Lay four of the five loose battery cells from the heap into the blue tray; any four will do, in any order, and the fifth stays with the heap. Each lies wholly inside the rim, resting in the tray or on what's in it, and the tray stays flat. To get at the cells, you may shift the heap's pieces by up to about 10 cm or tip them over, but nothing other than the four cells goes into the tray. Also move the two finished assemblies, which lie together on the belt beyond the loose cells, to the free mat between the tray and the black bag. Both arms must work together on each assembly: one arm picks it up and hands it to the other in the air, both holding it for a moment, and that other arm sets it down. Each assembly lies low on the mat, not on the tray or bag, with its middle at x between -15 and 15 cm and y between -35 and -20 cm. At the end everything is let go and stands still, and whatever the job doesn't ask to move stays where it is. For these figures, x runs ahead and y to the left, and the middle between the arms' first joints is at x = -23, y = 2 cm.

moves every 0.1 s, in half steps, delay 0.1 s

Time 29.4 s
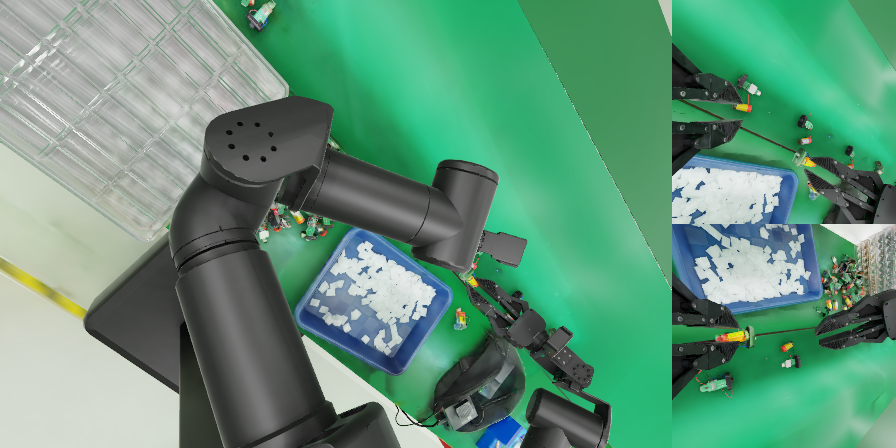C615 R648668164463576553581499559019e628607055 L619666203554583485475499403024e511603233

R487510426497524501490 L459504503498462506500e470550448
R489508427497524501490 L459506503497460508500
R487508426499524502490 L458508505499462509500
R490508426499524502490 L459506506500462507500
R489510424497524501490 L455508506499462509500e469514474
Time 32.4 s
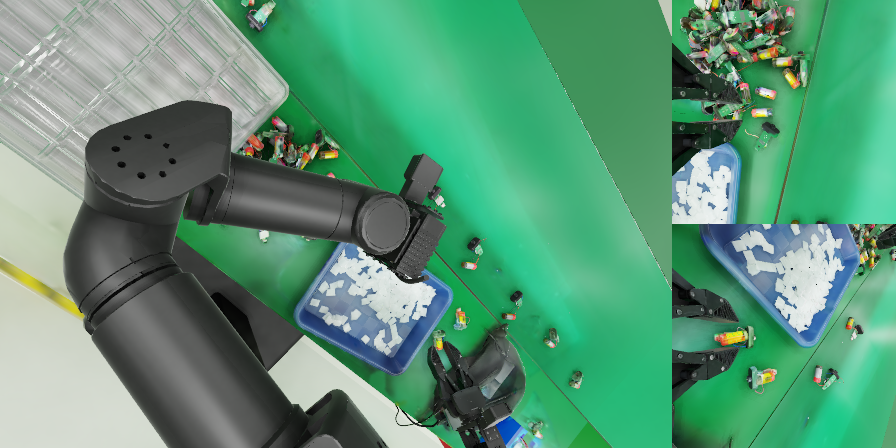C615 R643687119496577564600500506036e587596026 L571674213500600500584500446024e490596233

hold
R499494497 L503502502500516500526
R499486497 L505504506500532500526
R501482496 L508504510500536500520
R499480494 L509502508500536500507e529482525
R500480493 L509502508500538500500e532478527
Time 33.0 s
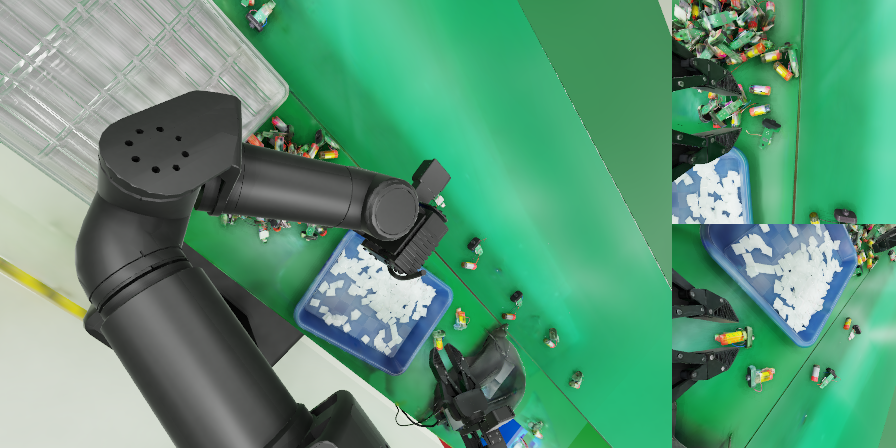C615 R643684118496577564600499506036e586595026 L572674213500600499568499427048e493596235

R500480493 L507502514503540499500
R500480493 L508504513503540499500
R500480493 L510504510500538500500
R499480494 L510504510500538500500
R499480494 L509504511500538500500e536486518
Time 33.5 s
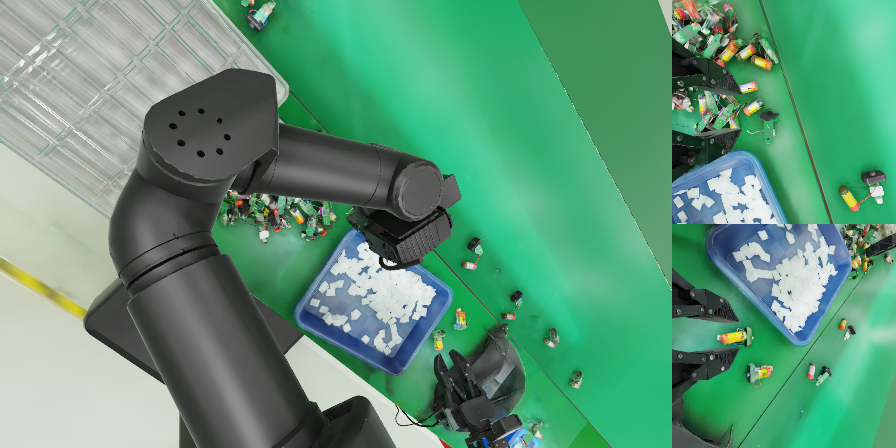C615 R643679117496577564600499507036e585592024 L573675216500600500538500407049e501593239

R499480494502500501539 L509504508500538500500e538484519
R500480493502502501539 L508502513503540499500
R500480493500500500530 L509506511501540498500
R500480493500500500512 L509508508500538500500
R502480494 L509518508502534501500
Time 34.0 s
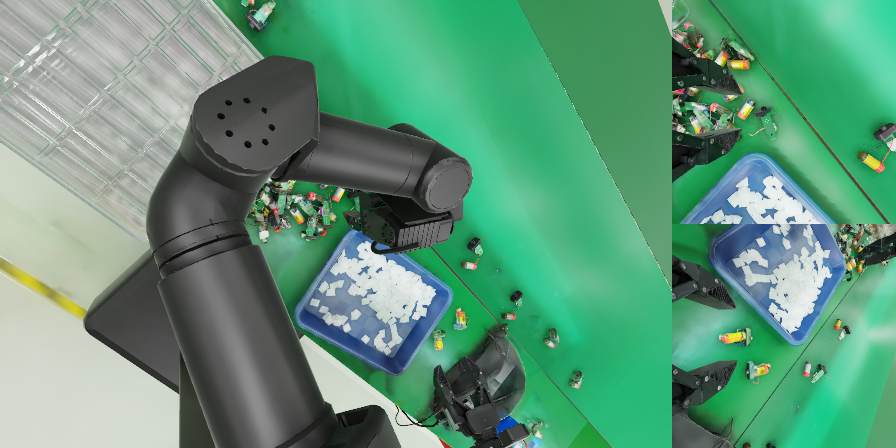C615 R643674116496577564600499506074e583590023 L574677218500600500503500400049e509592242

R499480494 L510526507500530500500e531498504
R499480494 L505538503500516500500e518496502
R499480494 L501546506503506499500
R500482493 L501548496
R501482496 L497542493
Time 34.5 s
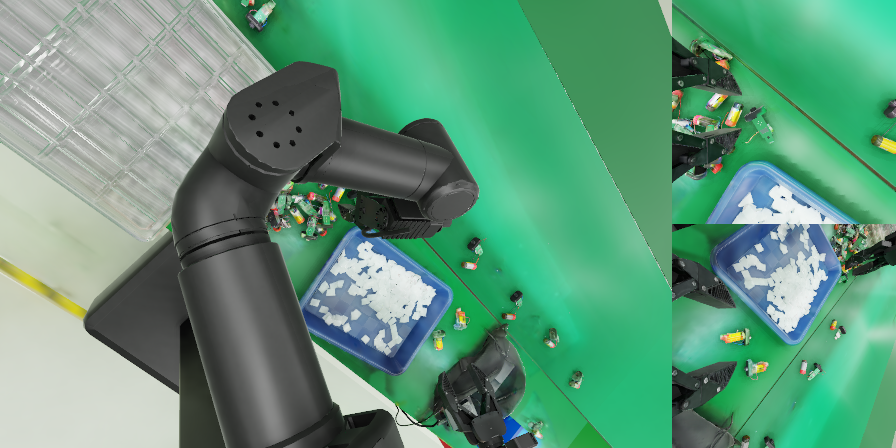C615 R643669114497577564600499506075e581588022 L576687219501600501489501401049e514593241

R501490496 L499522497497500501460e507492505
R500496500 L497508498499500502460e506486509
L499500504502500501461
L500502500500500500462
L502500501500500500462
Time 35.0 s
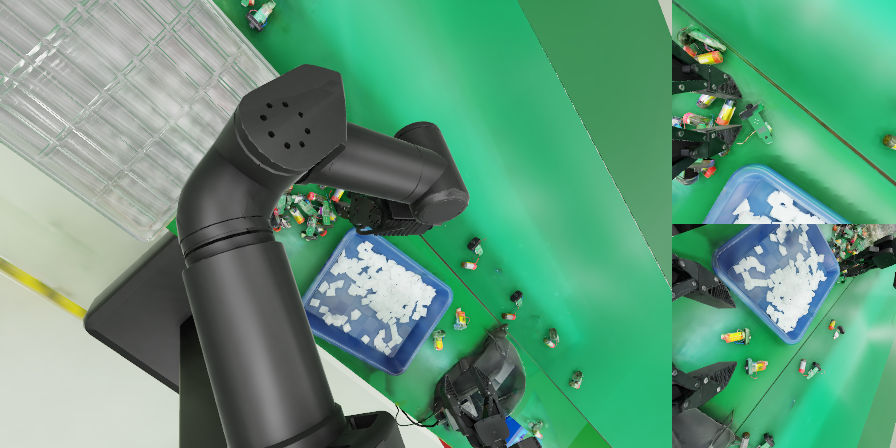C615 R643668114497577564600499506075e581587022 L575690218500600500489500401039e515593241

L502500501500500500462
L500474500
L500452500
L504448505
L504468505
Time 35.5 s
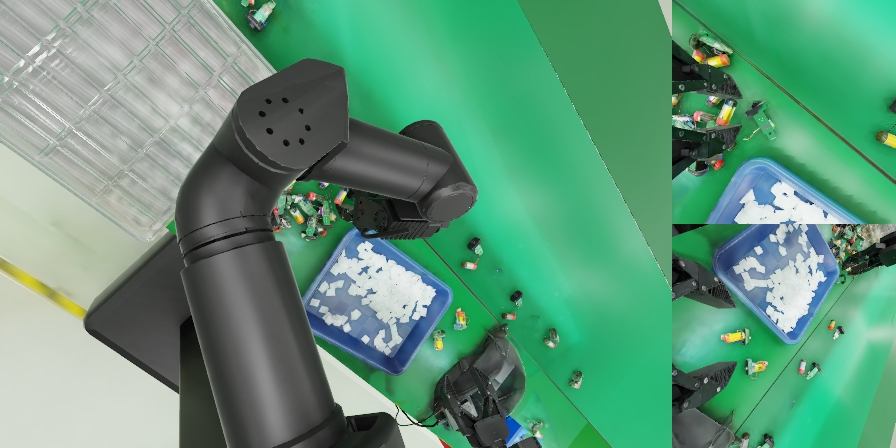C615 R643668114496577564600500506075e581587022 L575683218500600500489500401039e515591243

L502474504e502468516
L501474503e502464518
L501474506
L501480503
L500484500
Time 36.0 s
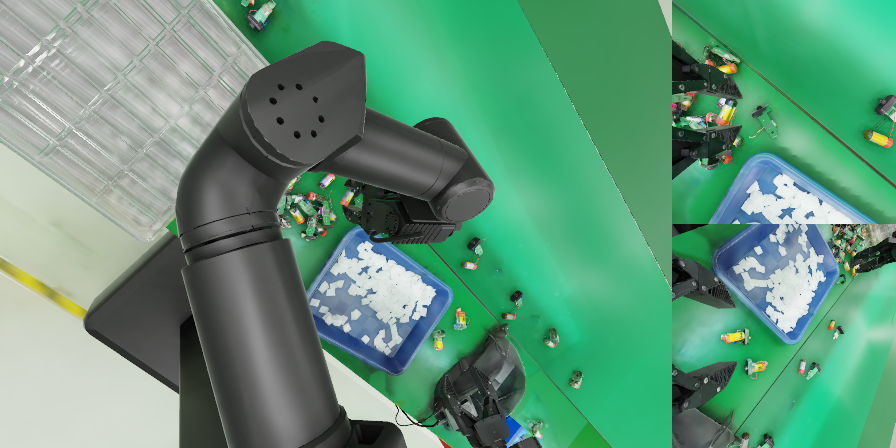C615 R643668114496577564600500506075e581587022 L576677218500600500489500401039e515585246

L499486502
L499486502e500476510
L499486502e502474511
L501484503
L499492502
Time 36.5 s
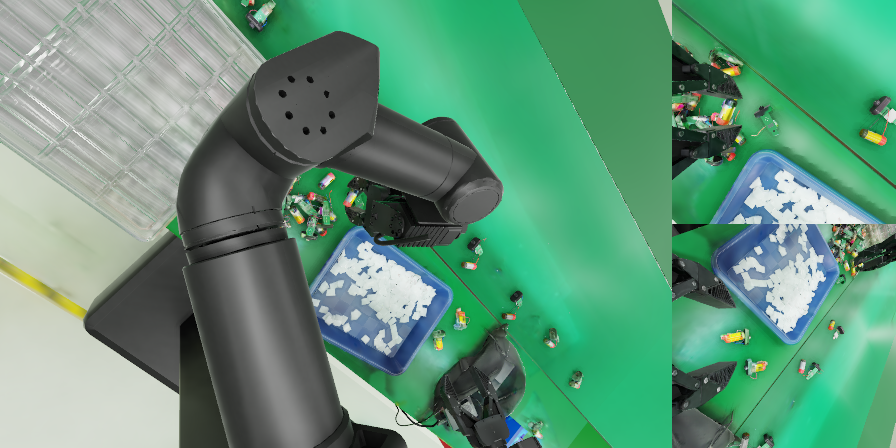C615 R643668114496577564600500506075e581587022 L575673218500600500489500401039e515582247

hold
hold
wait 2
L505500475500490500490
L512500447500482500490
L511502430500482500490
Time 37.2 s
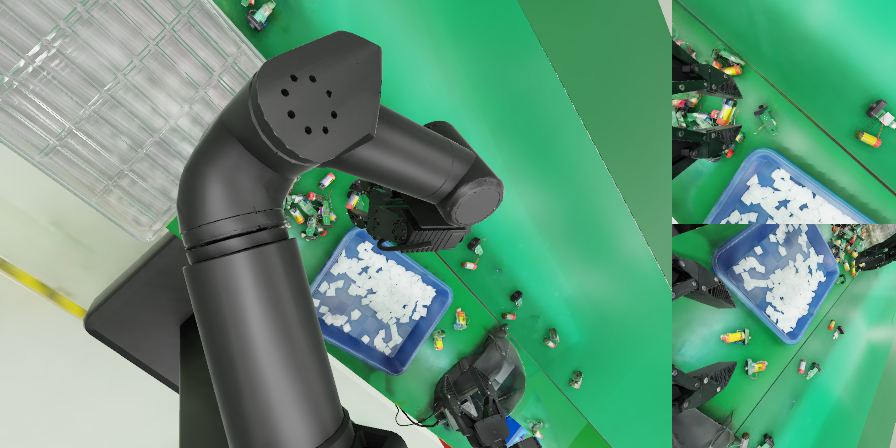C615 R643668114496577564600500506075e581587022 L577673214500600501496501400039e516583247

L511504427499480502490
L511504427497480501490
L511504427498480499490
L509502426499480502490
L510502425497480501490
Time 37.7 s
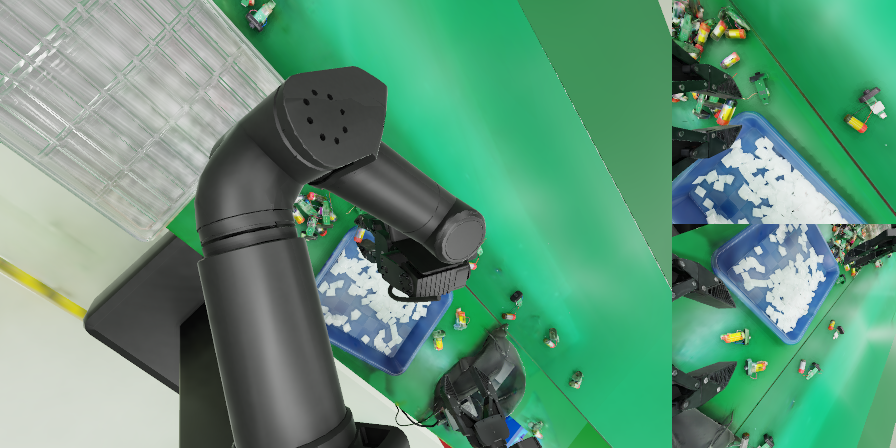C615 R643668114496577564600500506075e581587022 L581673197500600501516501401039e520588244

L512502426497480501490e528518488
L509502426499480502490e534516489
L511512435500484500490
L510522439498486499490
L501520460499490502490
